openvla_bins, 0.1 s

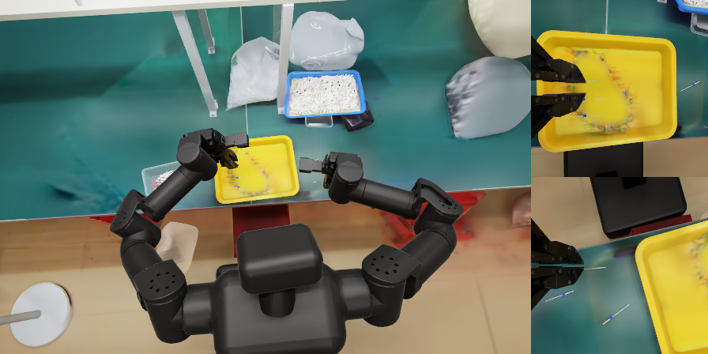R 237 21 1201, 1 30 95, 14 -94 30, 5. L -120 -55 1199, 31 26 91, 10 95 -31, 18. Camera 1231, -1 -30 -96

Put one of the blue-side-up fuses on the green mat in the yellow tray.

107 127 130 128 125 122 3 116 134 119 130 142 124 44
